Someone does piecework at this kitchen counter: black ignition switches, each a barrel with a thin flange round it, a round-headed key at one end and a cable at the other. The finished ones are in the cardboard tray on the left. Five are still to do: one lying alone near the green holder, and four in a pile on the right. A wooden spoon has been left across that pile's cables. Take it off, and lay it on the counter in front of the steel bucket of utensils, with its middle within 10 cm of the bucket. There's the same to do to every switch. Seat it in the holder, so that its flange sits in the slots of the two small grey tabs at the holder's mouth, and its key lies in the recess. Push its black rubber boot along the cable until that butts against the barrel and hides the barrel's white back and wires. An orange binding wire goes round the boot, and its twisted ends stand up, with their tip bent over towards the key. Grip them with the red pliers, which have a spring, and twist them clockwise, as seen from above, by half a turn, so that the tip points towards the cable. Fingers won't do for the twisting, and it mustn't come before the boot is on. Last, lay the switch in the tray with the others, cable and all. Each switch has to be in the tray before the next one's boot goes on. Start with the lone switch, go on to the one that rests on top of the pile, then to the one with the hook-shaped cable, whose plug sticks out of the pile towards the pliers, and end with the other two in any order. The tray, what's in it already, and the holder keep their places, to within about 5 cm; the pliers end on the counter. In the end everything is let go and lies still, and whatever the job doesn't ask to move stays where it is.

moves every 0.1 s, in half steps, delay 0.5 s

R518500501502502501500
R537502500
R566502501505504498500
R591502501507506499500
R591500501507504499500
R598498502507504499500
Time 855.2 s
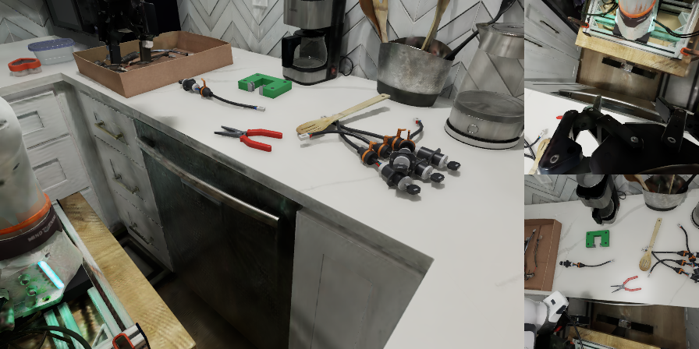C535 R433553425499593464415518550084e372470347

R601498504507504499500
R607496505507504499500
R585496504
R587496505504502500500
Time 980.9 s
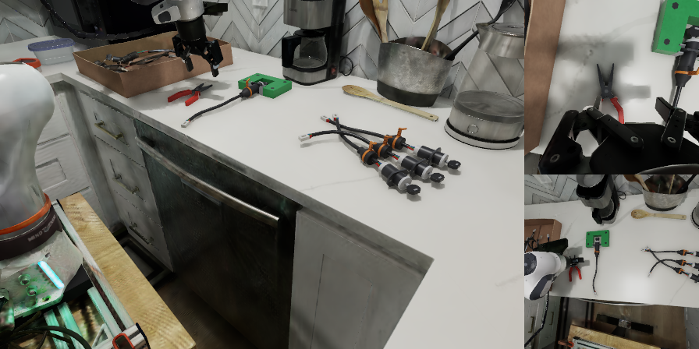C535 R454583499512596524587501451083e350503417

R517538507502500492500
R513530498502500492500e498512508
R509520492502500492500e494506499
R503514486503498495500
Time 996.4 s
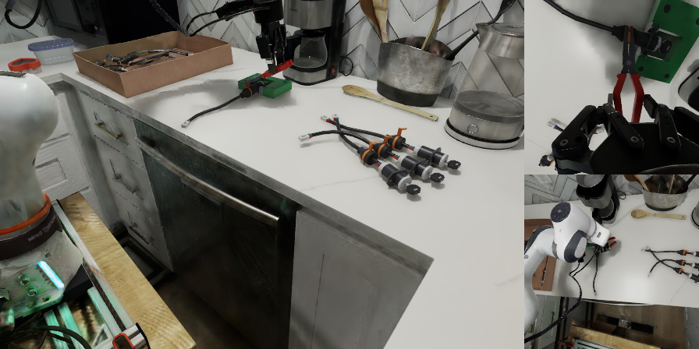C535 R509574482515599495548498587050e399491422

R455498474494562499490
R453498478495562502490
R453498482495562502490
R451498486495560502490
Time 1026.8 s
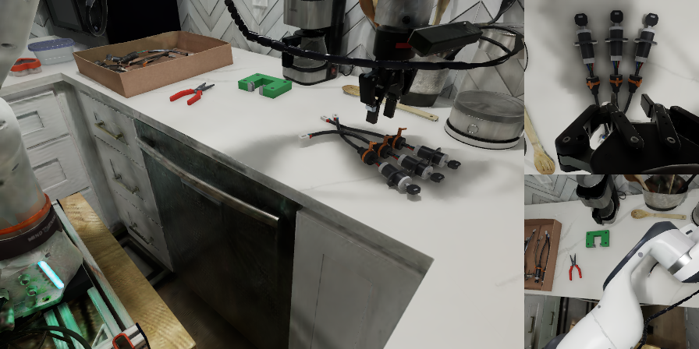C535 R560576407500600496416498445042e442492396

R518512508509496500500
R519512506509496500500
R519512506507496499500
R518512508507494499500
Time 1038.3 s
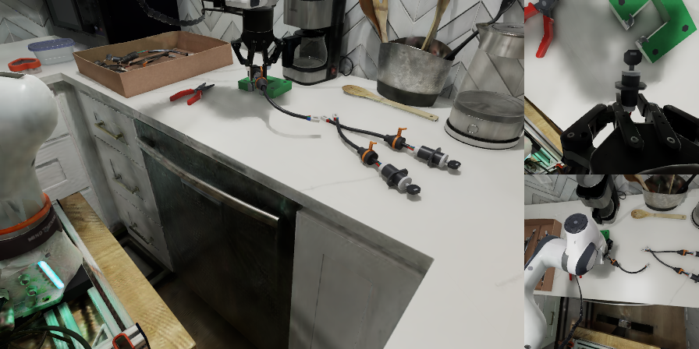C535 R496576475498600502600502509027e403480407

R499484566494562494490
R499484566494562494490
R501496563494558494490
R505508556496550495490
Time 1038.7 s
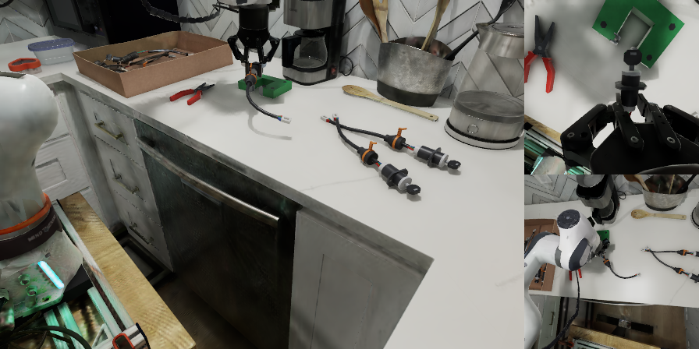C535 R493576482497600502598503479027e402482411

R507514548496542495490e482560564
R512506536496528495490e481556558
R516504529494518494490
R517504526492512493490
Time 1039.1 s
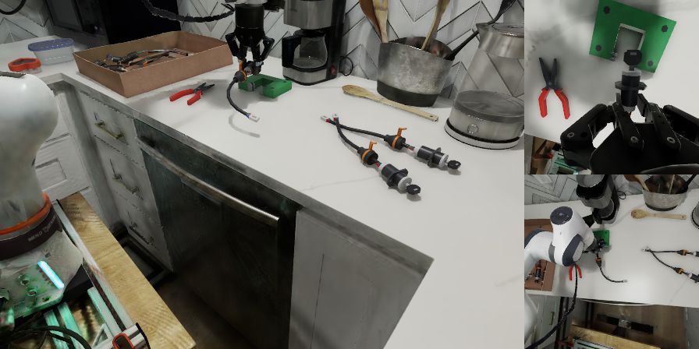C535 R490578490497600502586503450027e400487417

R516504525494508494490
R515502522496506495490e485546542
R516500521496506495490e484548541
R516500521497504494490
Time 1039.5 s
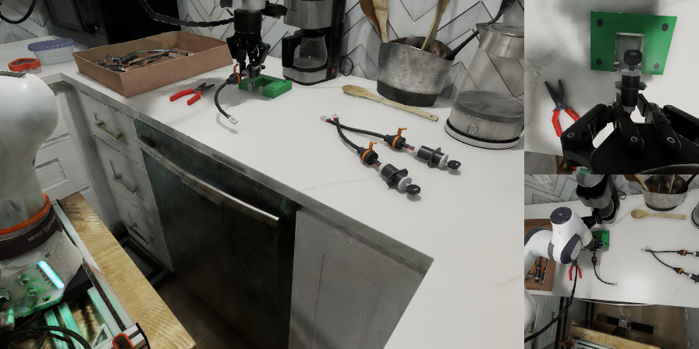C535 R489581493497600503580504440027e398490421

R515502522495500493490
R511498522497498494490
R512492520496498495490e490538529
R514486520e492534526
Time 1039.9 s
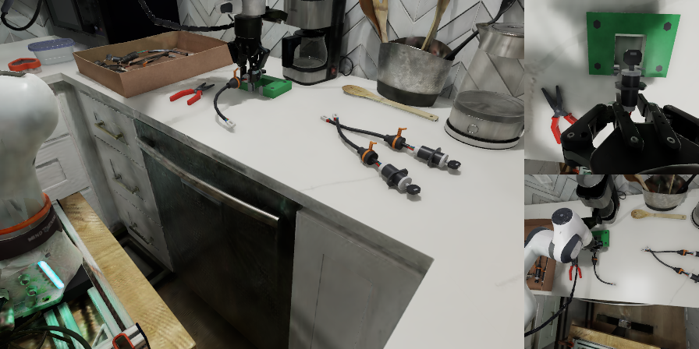C535 R490585494497600502577504437027e397494424

R514484520498498496490
R512484520497498494490
R510484519496498495490
R506486517
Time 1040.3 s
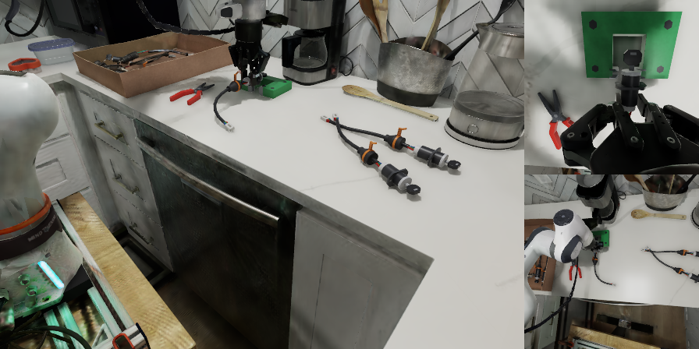C535 R490587494497600501577503436027e395497427

R506490515
R504494509
R505498503
hold
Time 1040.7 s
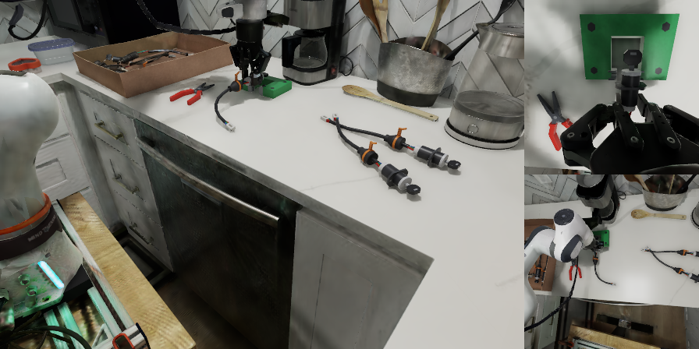C535 R491586495499600501577502436027e395499429

hold
hold
hold
R496498502
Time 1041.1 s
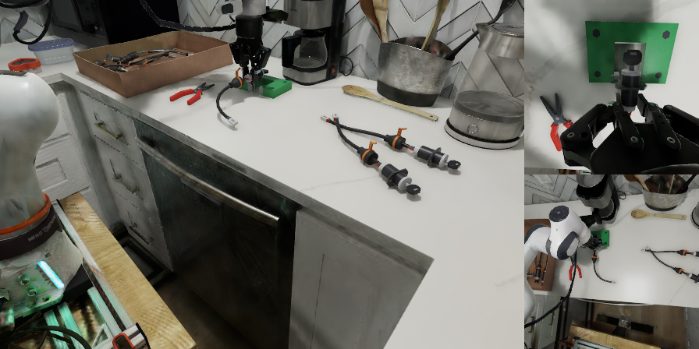C535 R491585497500600499578499437027e394501430

R494498503
R494498503
R495500502
R495500502
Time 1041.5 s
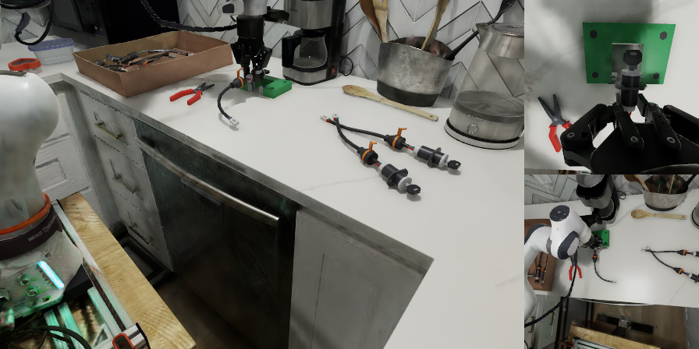C535 R492585496500600499577499436027e395501430

R495500502
R495500502
R495500502
R496500500
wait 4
R501508498502498501490
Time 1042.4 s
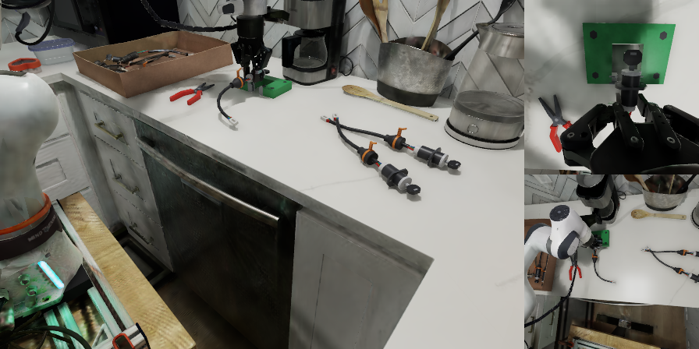C535 R492585496500600499577500436027e395501430

R501518498
R503526499502496501490
R506528501e492522514
R510528503e490526517
R513530501500494496490
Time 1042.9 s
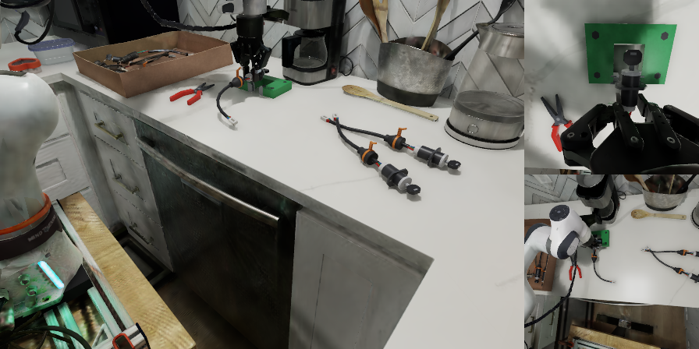C535 R491585497499600500577500436027e395501430

R518532496498494495490
R519534495498494492490
R521528496498494492490
R520532493498494492490e483542527
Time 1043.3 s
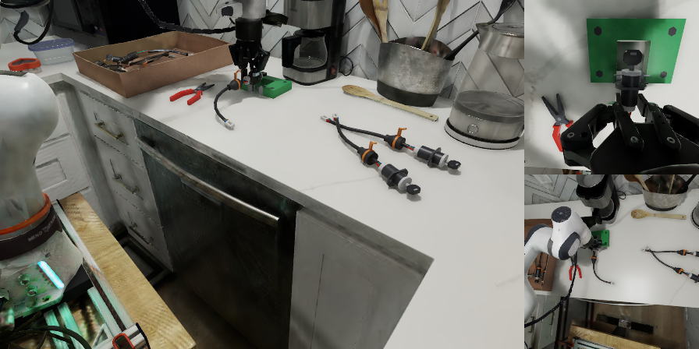C535 R489587497496600501576504436027e395501430

R520538493498494492490e480546528
R518540492496494491490
R516544488493494492490
R514550487493494492490
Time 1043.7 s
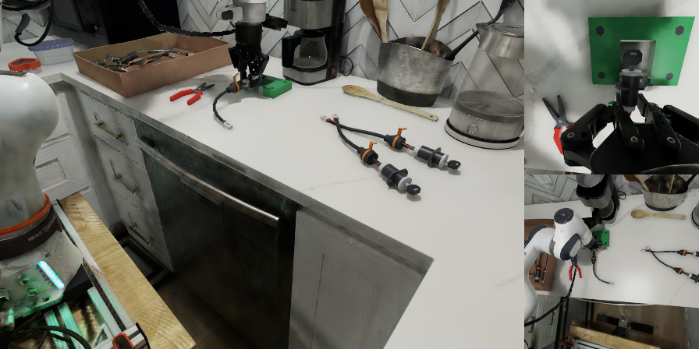C535 R489589497496600502576504436027e394502431

R514552487492494493490
R514552487492494493490e482552531
R514550487491494492490e482552531
R516550488492494491490
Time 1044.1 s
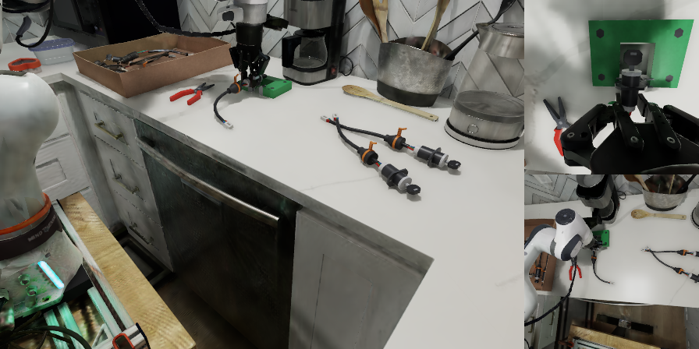C535 R490589498496600504576505436027e394503431

R516548488492494491490
R516548488492494491490
R516548488491494492490
R516548488491494492490
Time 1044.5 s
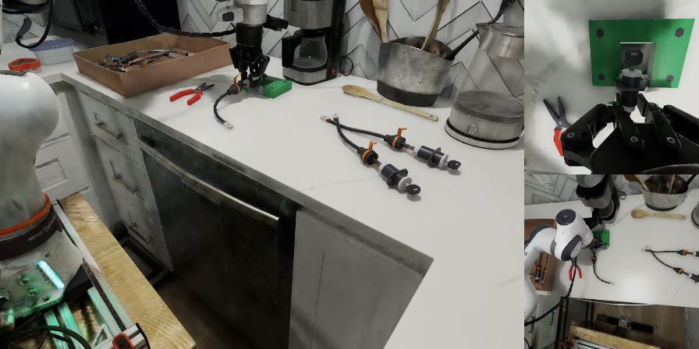C535 R489590498496600504576506436027e393504432

R516548488491494492490
R508526493492494493490
R498504499492494493490
R506508494492494493490
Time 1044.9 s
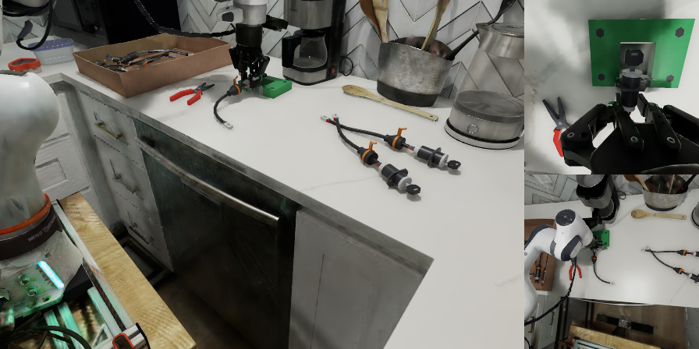C535 R489590498496600504577505436027e393504432

R513510489492494493490
R526512483492496493490
R531516478492496493490e493542524
R537518475492496493490e498544524
R541520473492494493490
R537518479495494493490
R529512484495494493490
R520516488494494494490
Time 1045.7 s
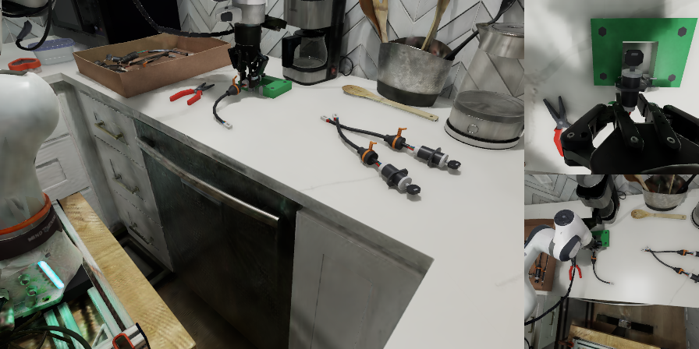C535 R489590498496600503577505436027e392505433

R516518493494494494490
R516518493494494494490
R512522495494494494490
R509524496494492494490e485542522
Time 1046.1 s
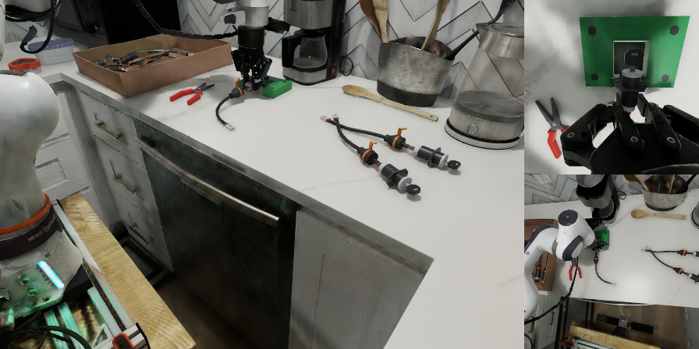C535 R491591496496600503576505435027e392507434

R508522498494492494490e483544522
R505522498495492493490
R504520498493494492490
R503516499495494493490
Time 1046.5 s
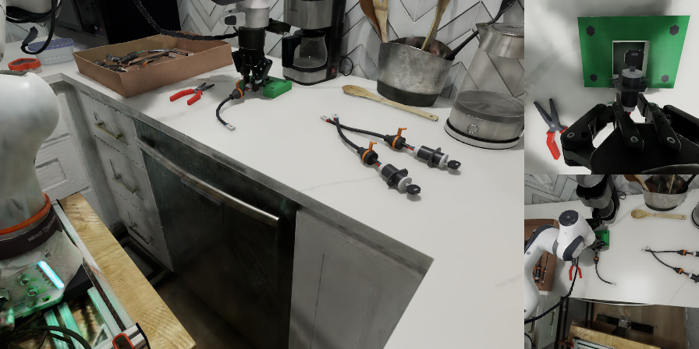C535 R491592496497600503576504435027e392508434

R504514498494494494490
R504514498496494495490
R504514498496494495490
R504514498496494495490
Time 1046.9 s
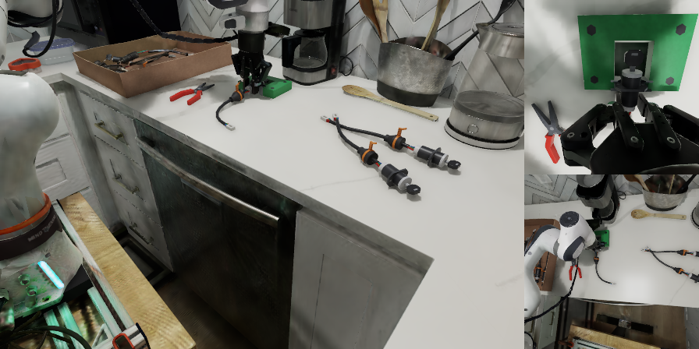C535 R491594497497600503576504436027e392509435

R504514498496494495490
R504514498496494495490
R504514498496494495490
R504512498
R504510498
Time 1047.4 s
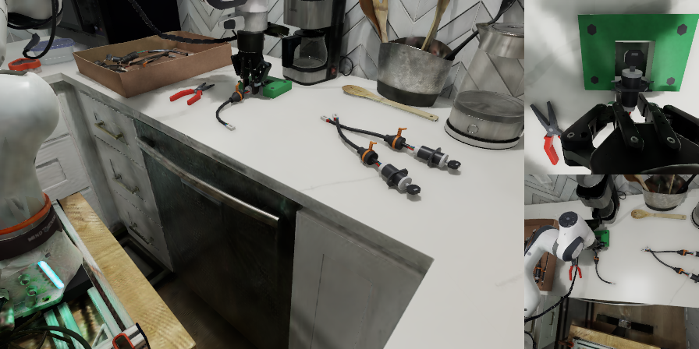C535 R491594497497600502577503436027e391511436

R503504499
R503504499
R501498498501500503519
R498492499501500503519
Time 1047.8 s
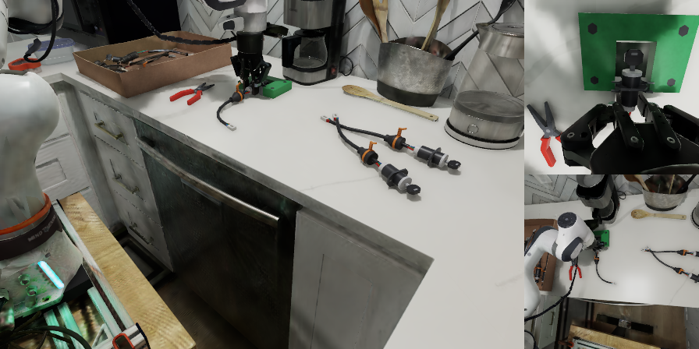C535 R491595497499600501578501437027e390513437

R498492499501500503519
R503490499500500500512
R494478483
R484468468501502498500
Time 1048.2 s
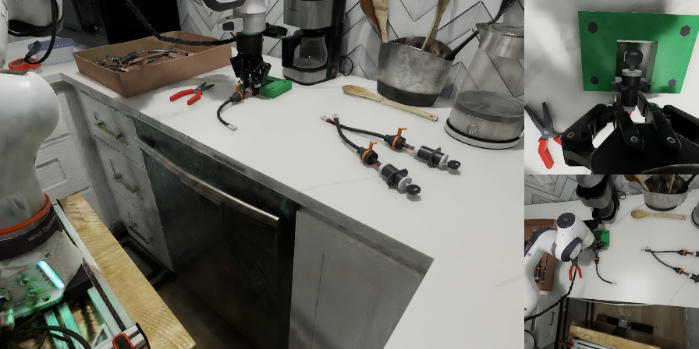C535 R491595497500600500578500438027e389514437

R471472449e445476483
R459482438e434472479
R458498437
R462512442
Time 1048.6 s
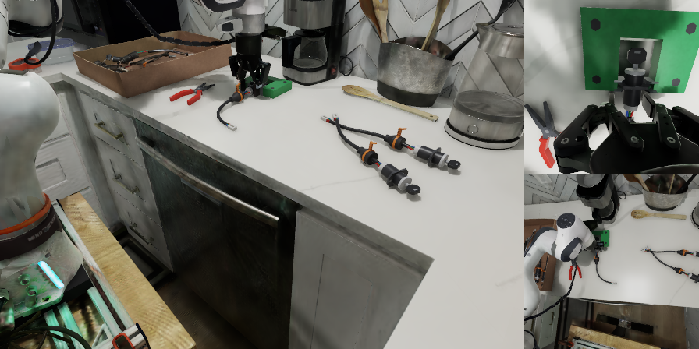C535 R490596497499600500579500438046e387514437

R478510458
R495504472
R506496485504504498500
R511492493504504498500
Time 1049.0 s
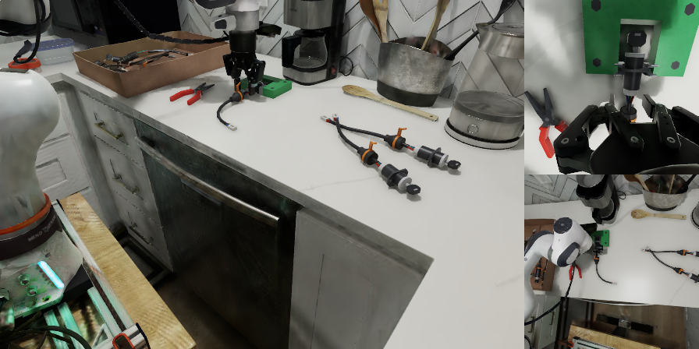C535 R485594490500600499578499438046e381512436

R512492495504502498500
R506492497
R501494498503502499460
R497494501503500502460
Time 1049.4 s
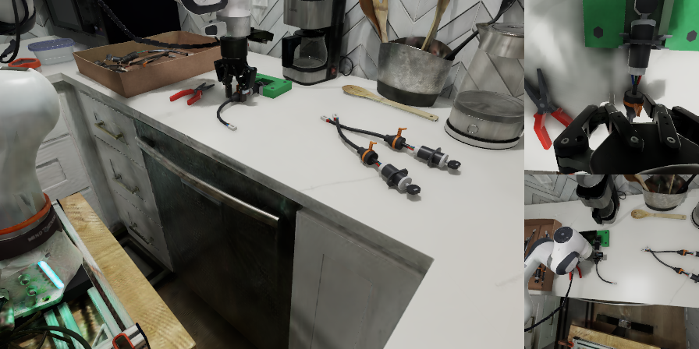C535 R480596486499600498578500438046e376512435

R495496502503500502460
R495496502502500501467
R496498502502500501469
R496500502499500502469
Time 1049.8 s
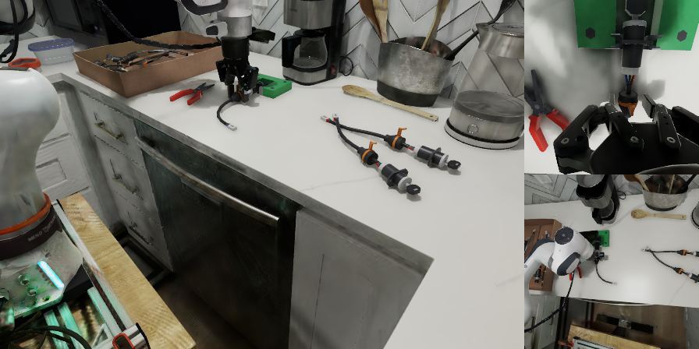C535 R483595485501600499578498437043e376511434

R497500501499500502469
hold
hold
hold
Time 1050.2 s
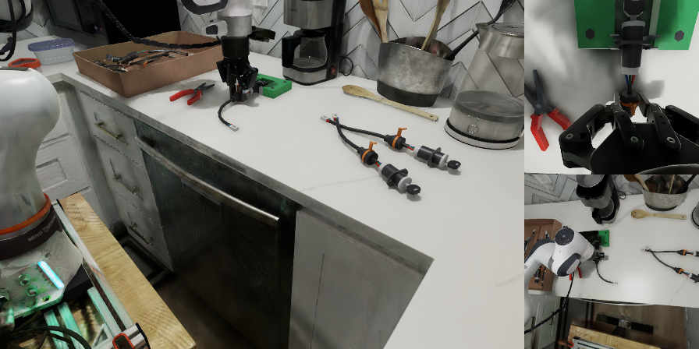C535 R482595485501600501577500436032e376510434

hold
R498512503
R500522504
R509522517
R518520529
R530522540
R538522551
R535522547
R535524547
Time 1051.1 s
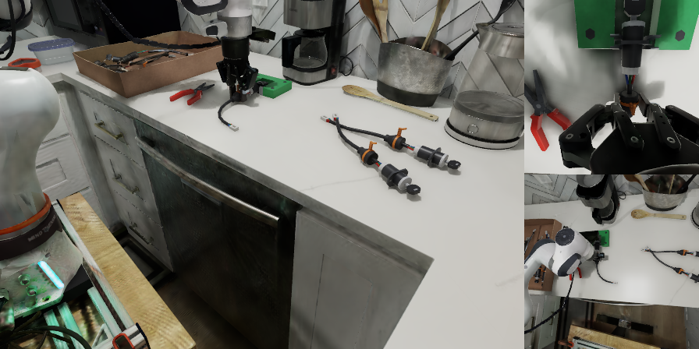C535 R482595485501600501577500437032e377510434

R533526546
R534526545
R528526539
R528528536
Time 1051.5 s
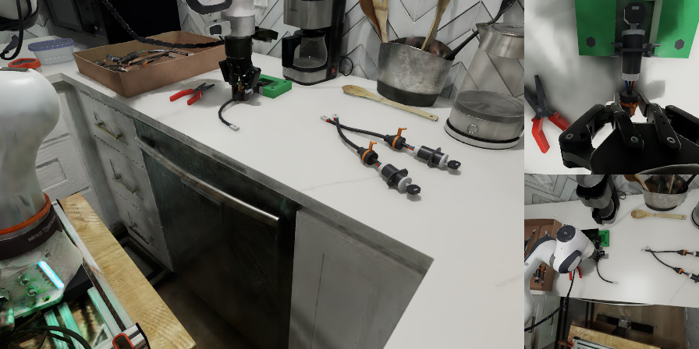C535 R485595488499600501578501437032e380510434

R527528534e523550524
R527528534e524554527
R527530534
R529530537
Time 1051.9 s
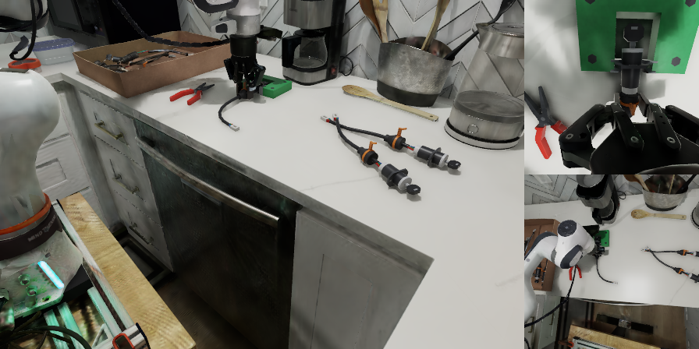C535 R488595492499600502578502437032e384511436

R527530534
R525530533498502495490
R526532531499502493490
R526532531499502493490
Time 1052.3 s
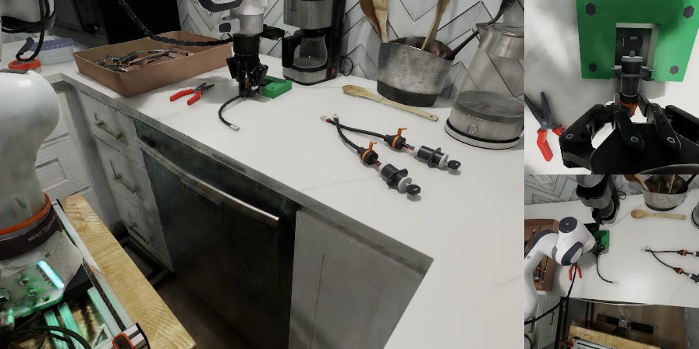C535 R489595493498600501578502438032e386512436

R526530531499502493490
R526530531499502493490
R526530531499502493490
R526530531499502493490
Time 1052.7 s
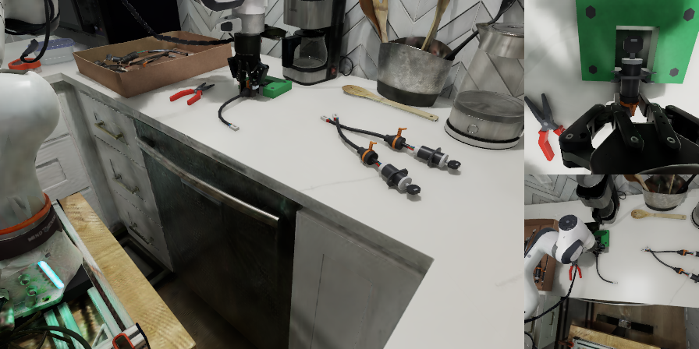C535 R489595493497600500578502437032e387513437

R526530531499502493490
R526530531499502493490
R513514514499502493490
R500498500499502493490
R500498500499502493521
R500500500499502493521
R500504500499502493521
R502508497500502496513
R507486492500504496505
R510462490500504496500
R490432497504500493500
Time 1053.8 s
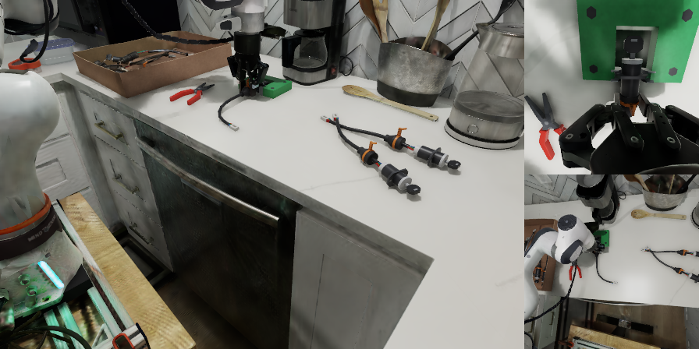C535 R488594494498600500578502438038e387512436

R461412503507496492500
R426434509510492490532
R404464508515488490532
R396494505516486488528
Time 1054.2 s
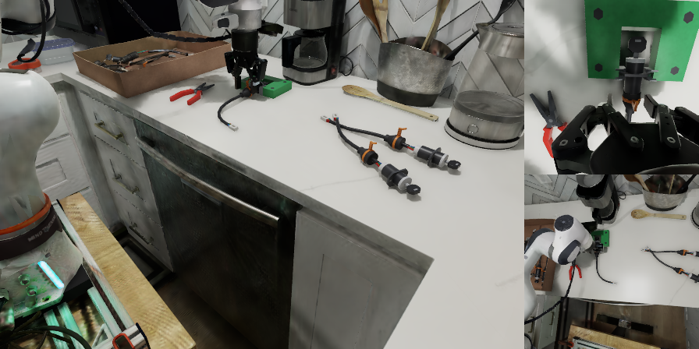C535 R488591494500600501578501438052e384511436

R428508501513490489519
R436510500514490487510
R438508504517488487500
R429504508522486485500
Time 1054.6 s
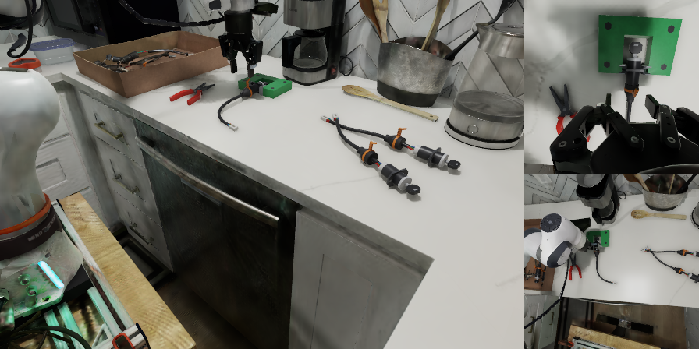C535 R482579496504600506580500440064e376508432

R447500504517488487500
R442498504517488487500
R441498508518488485500
R433500513521488484500
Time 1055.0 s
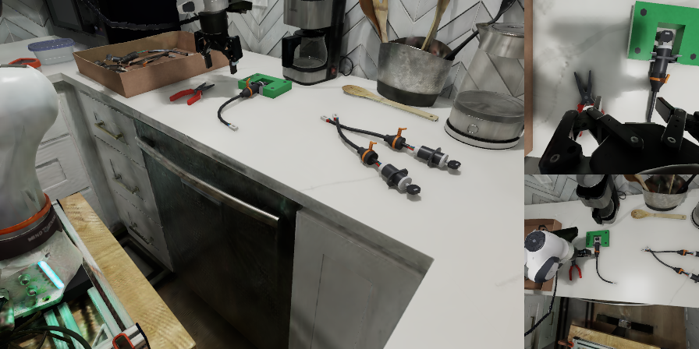C535 R468581498508599513583500445083e362506426

R446524511519490483500
R463546509515492486500
R489538503510494487500
R511544501505498487500
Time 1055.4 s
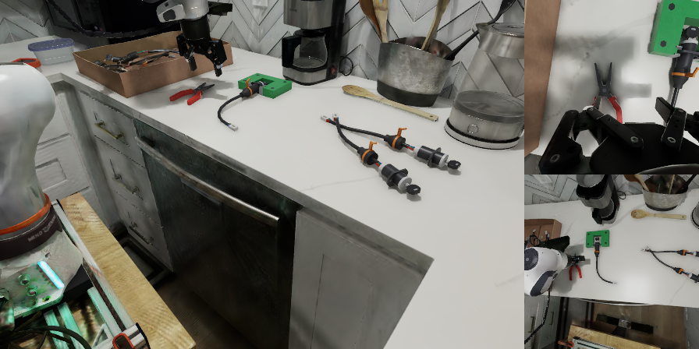C535 R457583500510597521587502450083e352505420

R522542506504498489500
R525532509503500490500e497526517
R520524497503500490500e493520508
R517514491503500490500
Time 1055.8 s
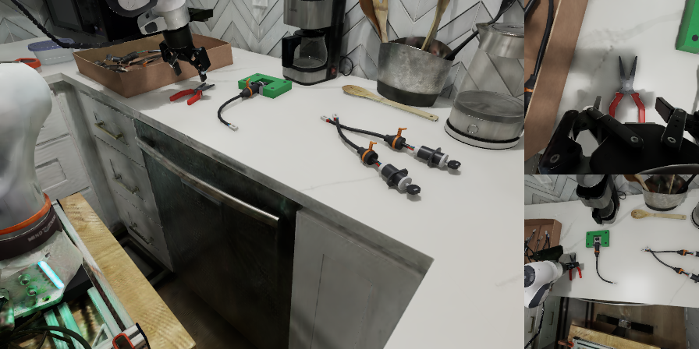C535 R446589501511595529589503454083e344506414

R510508487505498491500
R508502491504498493500
R505498491504498493500
R504494493504498493500
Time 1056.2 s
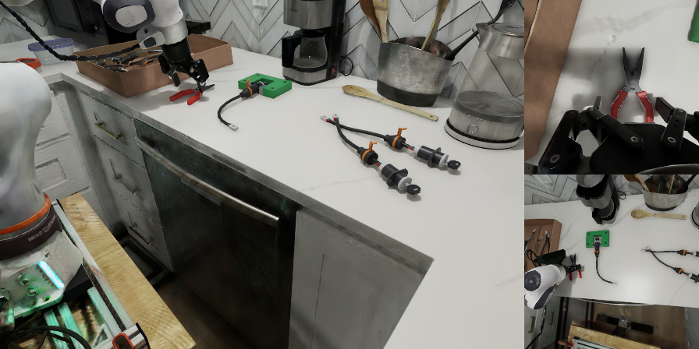C535 R446595500513595529589502454083e343508415

R505492491507500492500
R505490491507500492500
R506488490507498492500
R508486491506498494500
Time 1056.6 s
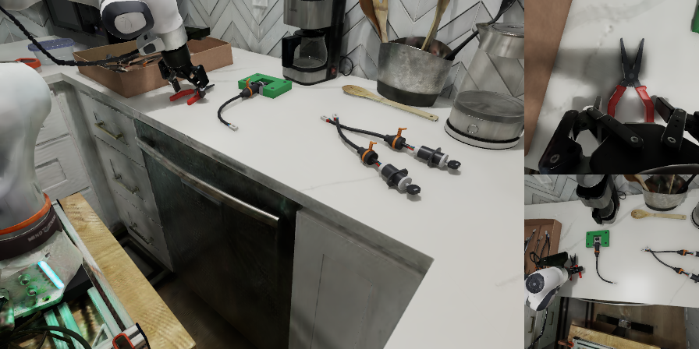C535 R446598497513595528589501454083e342508414

R509482496506498494500
R512482500506500494500
R512482502506500494500
R513482505506500494500
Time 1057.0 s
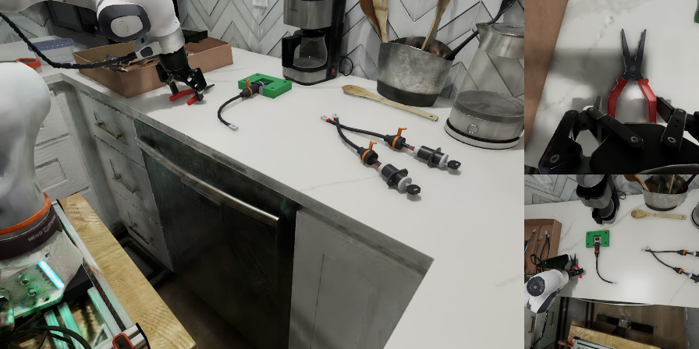C535 R444599495514595529589501454083e340508412

R513482505506500494500
R513482505506500494500
R513484505505498496500
R510488503
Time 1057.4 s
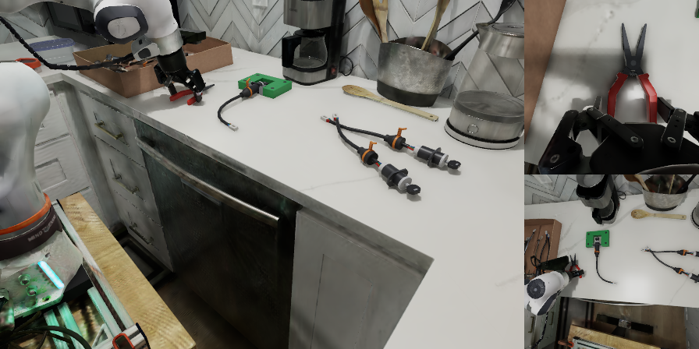C535 R444599494514595528589501454083e339508411

R507494504
R503498502
hold
hold
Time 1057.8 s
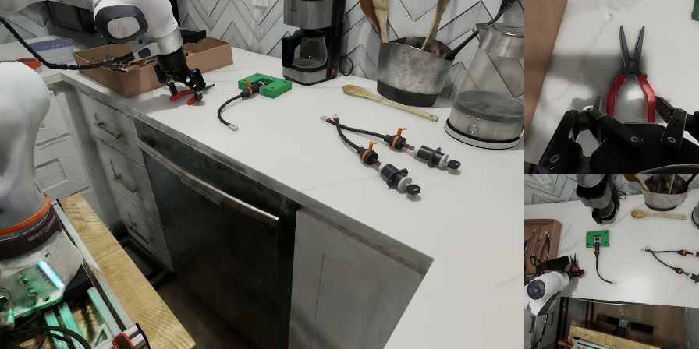C535 R444598494514594530589501454083e339508411

hold
hold
hold
hold
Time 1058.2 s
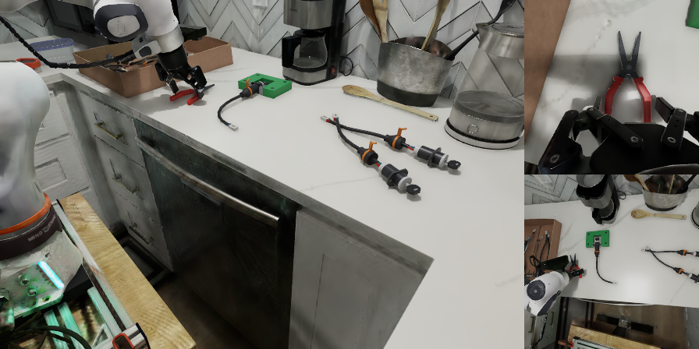C535 R445597494516594531589500455083e339508411

hold
R499502502499500502478
R499502502499500502478
R499502502500500500482
